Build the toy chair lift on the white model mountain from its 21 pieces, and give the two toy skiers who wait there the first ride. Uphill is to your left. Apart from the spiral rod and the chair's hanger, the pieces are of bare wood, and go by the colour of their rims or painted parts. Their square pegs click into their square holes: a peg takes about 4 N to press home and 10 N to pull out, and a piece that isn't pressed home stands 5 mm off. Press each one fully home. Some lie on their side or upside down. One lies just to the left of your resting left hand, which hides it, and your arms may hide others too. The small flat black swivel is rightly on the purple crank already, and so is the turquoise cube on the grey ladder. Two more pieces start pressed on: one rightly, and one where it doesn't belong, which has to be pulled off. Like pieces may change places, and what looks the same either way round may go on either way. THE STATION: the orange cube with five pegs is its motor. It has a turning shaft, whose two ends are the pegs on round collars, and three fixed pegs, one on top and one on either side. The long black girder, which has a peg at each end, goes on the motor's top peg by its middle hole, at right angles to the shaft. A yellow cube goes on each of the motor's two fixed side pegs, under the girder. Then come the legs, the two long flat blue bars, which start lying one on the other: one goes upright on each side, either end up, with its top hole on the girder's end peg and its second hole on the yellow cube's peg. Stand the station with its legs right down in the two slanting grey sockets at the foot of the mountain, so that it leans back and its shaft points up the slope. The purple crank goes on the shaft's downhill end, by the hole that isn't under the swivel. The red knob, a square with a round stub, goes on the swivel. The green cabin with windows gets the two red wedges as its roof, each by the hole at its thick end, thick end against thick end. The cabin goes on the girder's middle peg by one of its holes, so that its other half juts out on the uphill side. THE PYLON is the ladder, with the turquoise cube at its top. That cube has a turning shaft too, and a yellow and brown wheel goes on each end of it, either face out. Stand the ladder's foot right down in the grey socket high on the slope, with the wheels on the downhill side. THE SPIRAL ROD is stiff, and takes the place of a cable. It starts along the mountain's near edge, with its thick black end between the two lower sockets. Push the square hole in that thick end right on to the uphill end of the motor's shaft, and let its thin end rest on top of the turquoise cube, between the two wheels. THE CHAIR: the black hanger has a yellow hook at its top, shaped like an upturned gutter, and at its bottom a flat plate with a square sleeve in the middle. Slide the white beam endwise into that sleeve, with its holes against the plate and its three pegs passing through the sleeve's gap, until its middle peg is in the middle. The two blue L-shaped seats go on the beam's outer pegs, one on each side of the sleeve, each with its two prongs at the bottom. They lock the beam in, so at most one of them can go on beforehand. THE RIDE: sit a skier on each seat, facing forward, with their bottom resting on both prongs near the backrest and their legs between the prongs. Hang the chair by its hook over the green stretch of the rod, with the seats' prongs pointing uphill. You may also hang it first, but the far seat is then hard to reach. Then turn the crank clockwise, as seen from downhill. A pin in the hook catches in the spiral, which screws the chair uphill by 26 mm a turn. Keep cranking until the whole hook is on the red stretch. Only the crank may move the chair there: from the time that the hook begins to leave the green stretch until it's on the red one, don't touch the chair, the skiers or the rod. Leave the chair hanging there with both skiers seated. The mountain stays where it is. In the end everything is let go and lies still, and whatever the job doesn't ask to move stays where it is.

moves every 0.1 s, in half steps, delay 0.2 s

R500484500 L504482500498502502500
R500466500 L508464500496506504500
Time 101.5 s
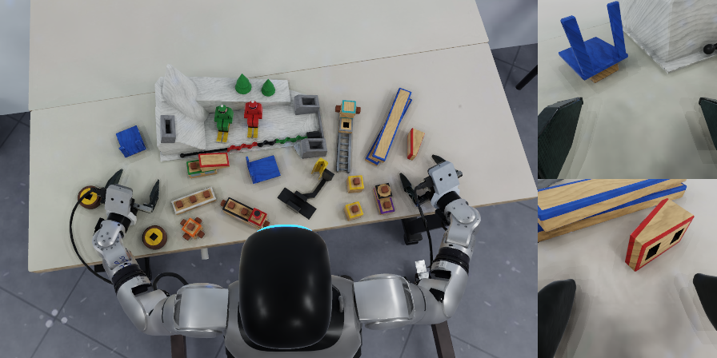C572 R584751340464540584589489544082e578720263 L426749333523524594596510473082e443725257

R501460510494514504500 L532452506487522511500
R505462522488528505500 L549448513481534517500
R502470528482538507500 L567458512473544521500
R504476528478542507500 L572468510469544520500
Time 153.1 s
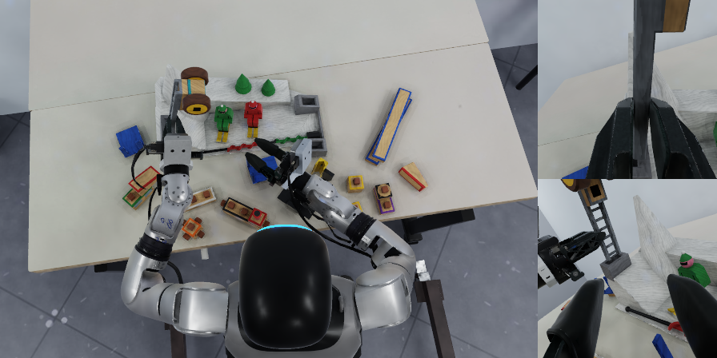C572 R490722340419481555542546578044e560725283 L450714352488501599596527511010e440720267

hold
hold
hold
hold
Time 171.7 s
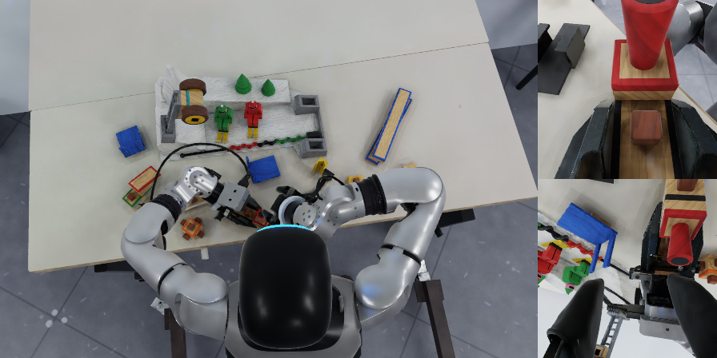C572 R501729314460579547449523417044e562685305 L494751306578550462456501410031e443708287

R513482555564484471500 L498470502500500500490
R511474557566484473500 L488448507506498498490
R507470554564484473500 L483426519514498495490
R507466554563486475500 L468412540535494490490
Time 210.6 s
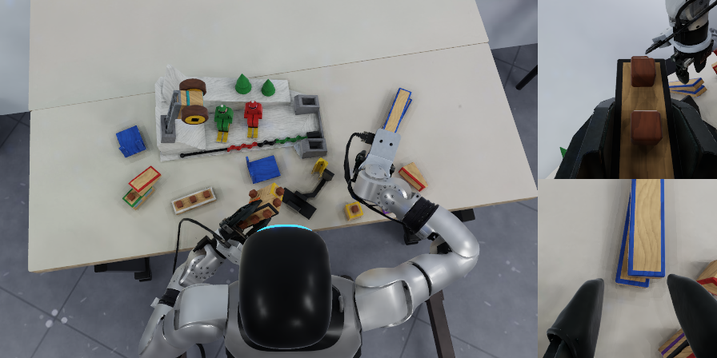C572 R560742342526573563593499463044e582703283 L499721307574470560563561452031e448727242

R508496500
R504498500
R504498500
R504498500
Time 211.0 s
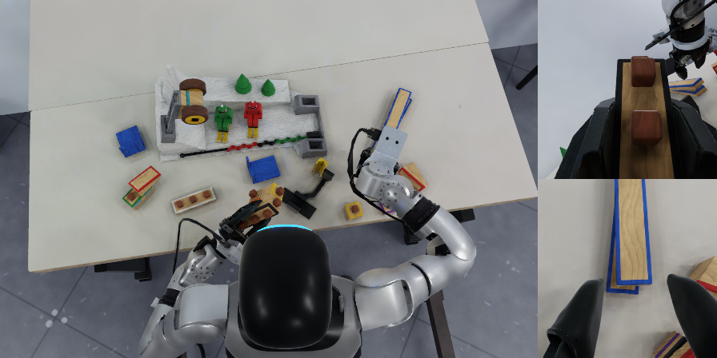C572 R562741342529573562591500458044e581705283 L499721307574470560563561452031e448727242

hold
hold
hold
hold
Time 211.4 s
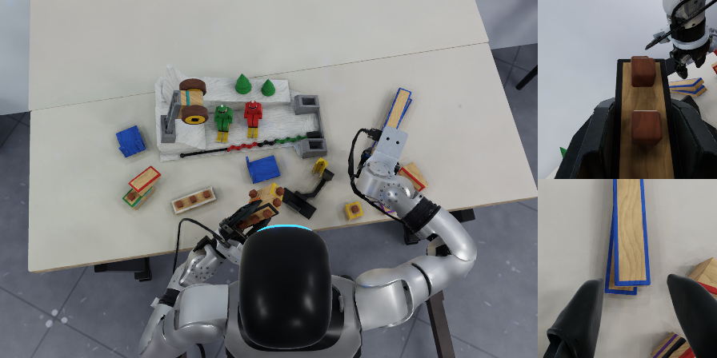C572 R563740342529572562591499458044e581705283 L499721307574470560563561452031e448727242

hold
R505510512
R509520521
R509522521
R505522518
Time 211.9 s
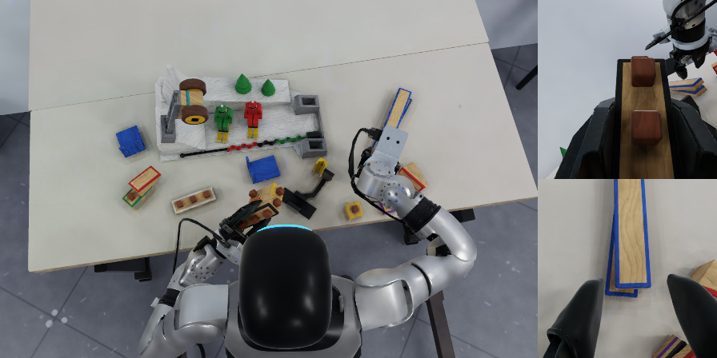C572 R563741343529572563591500458044e581705283 L499721307574470560563561452031e448727242

R505518516e486526501
R505518516e484528501
R507512516
R509502513
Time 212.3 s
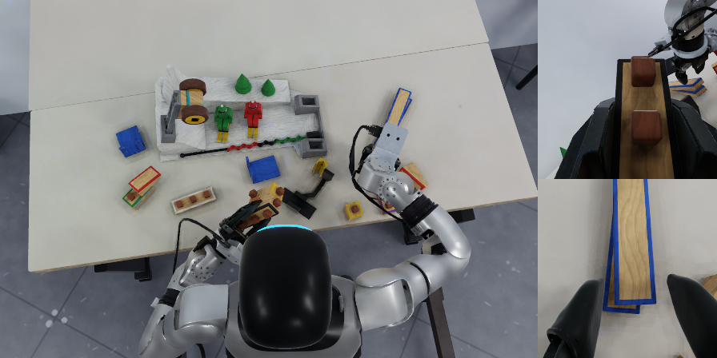C572 R564745346529573562591499459044e579707284 L499721307574470560563561452031e448727242

R503506510
R499506512e488518501
R501510514e486520501
R501508512
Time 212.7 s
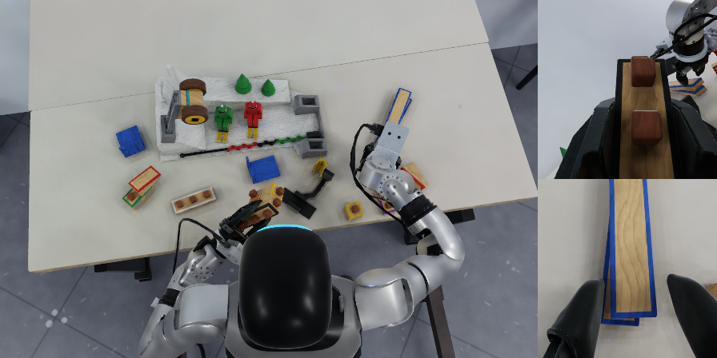C572 R565747348530572562591499458044e578709284 L499721307574470560563561452031e448727242

R508504506
hold
R496500502
hold
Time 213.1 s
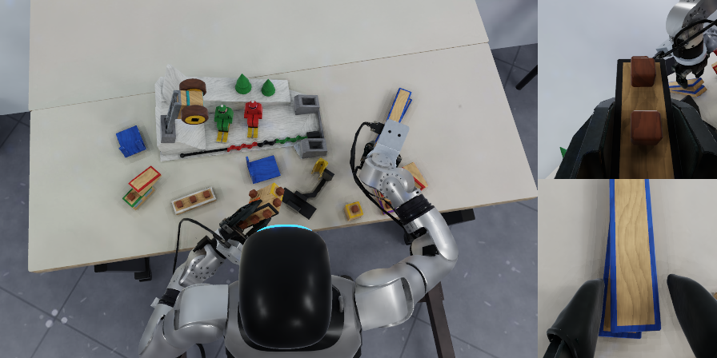C572 R566748349530572563591499458044e576711284 L499721307574470560563561452031e448727242

R496500500500498500473
R496500502500498500473
R498500502502498500484
R498500500500500500487
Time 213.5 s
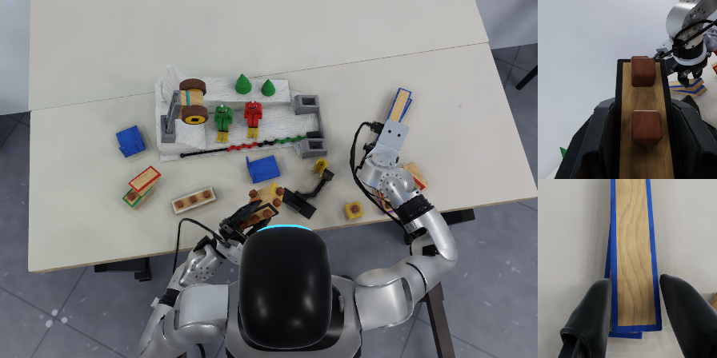C572 R566748349529572563591499458031e576712284 L499721307574470560563561452031e448727242

R498498500500500500487
R498500500500500500487
hold
hold
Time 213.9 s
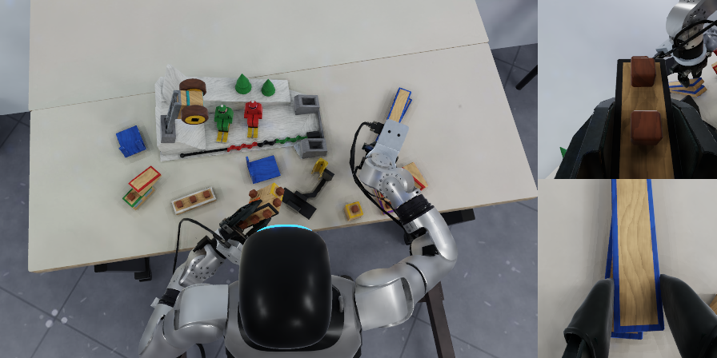C572 R566748350529572563591499459031e576711284 L499721307574470560563561452031e448727243

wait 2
R500484500 L497496518519496511490
R500470500 L496492538537494522490
R486452497504494508490 L493490554552490533490
R474440495507490518490 L493494556554490537490
R449438489514480533490e507508482 L491496556554488537490
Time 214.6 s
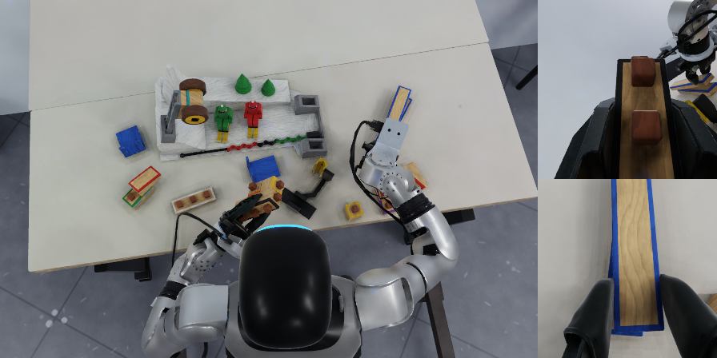C572 R565745350529572563591499459031e577711284 L499719311575467557560571463031e449729247

R433446484518472543490e503522472 L491496558554488537490
R423448486521468549490 L491496560554488537490
R425442488523468549490 L491494560554488537490
R419446486523468551490 L491496560554488537490
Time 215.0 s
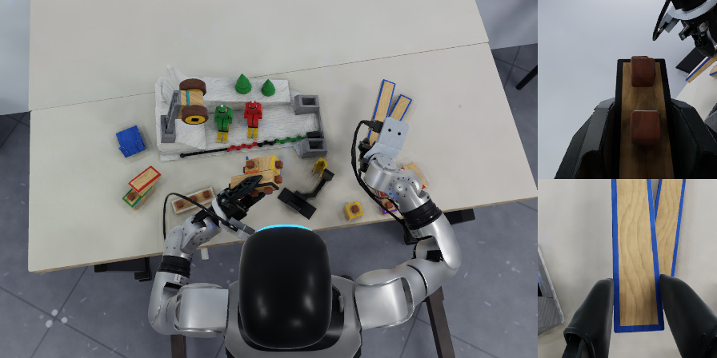C572 R556736348507570571594520471031e577712281 L498717321580464549544590494031e450730260

R419448484521468551490 L491494562554486537490
R427448484521468549490e442558493 L491496558550488535490
R429452482522468547490 L489496553546488533490
R433450480524468545490 L490498536529490520490
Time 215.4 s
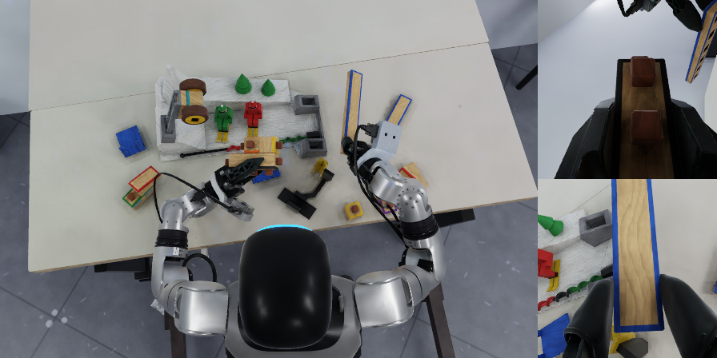C572 R541727346472557577585552493031e573719278 L498715330585466541525593526031e451728271

R425452478522466547490 L493500520513494511490
R421454476521466549490 L494496508506496502490
R419456478521466549490 L496494508
R423460478520466547490 L494490508
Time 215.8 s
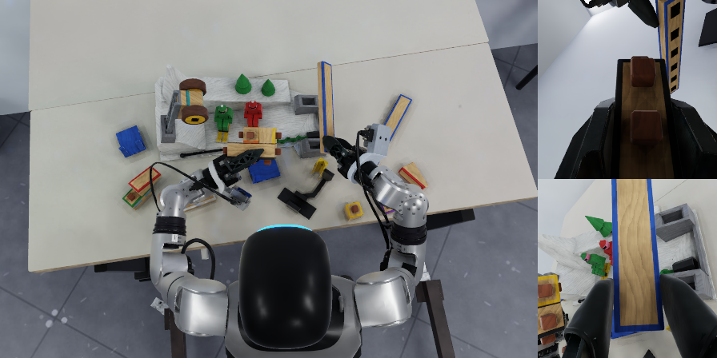C572 R528718343444533576565574516031e565726277 L498716335587470539513591540031e450726277

R425464478518468543490 L496490508
R433478484512478529490 L496492506
R434492490507484516490 L496494504
R456500494502490506490 L496496502
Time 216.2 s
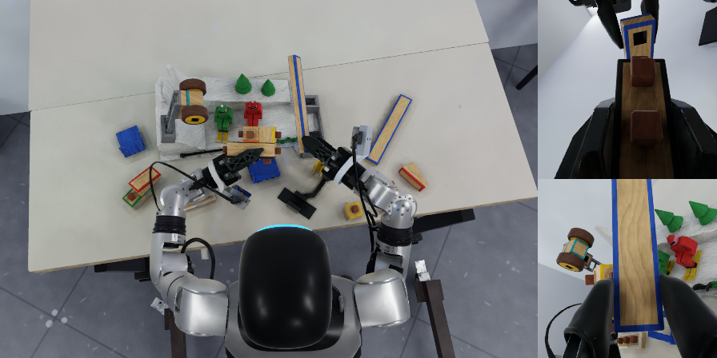C572 R514710340425503566536586536031e558729277 L497715335587470539513590541031e450726277

R474502495500494502490 L498496502
R486502493
R488502493
R488500491
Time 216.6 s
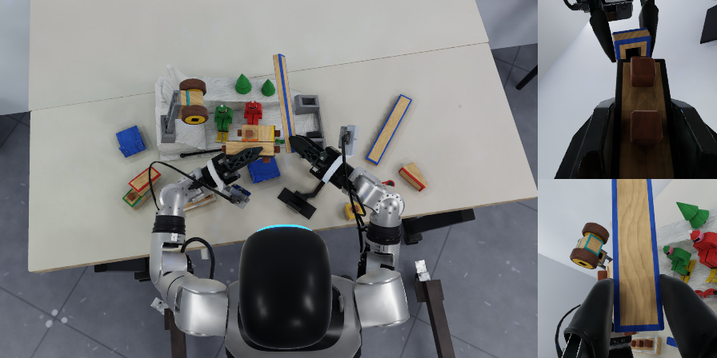C572 R510710341424501565533586538031e554730277 L497715336587469540513590542031e450725277

R488500491
R490500493
R494500496
R496500496
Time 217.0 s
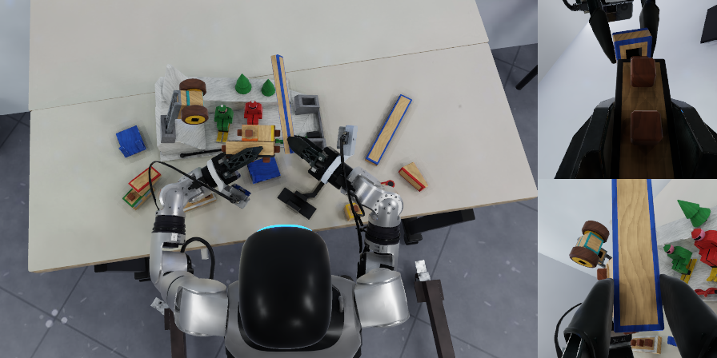C572 R510710340423501564533586538031e554730277 L497715336586469540512590542031e450725277

hold
hold
hold
hold
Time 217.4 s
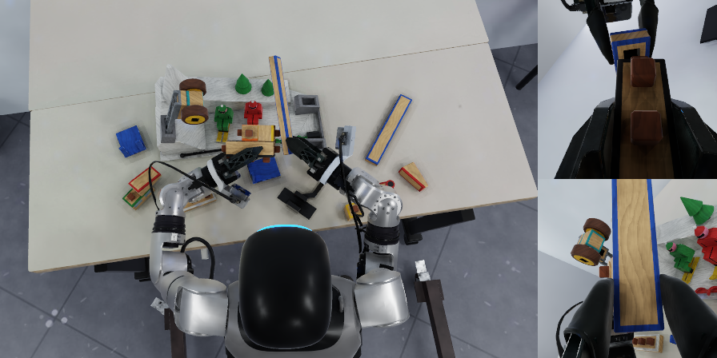C572 R509710340423501564533586538031e554730277 L497715336587469540512590542031e450725277

R500502502500500502490
R500504504502498504490
R498506504
R496510506
R496508504
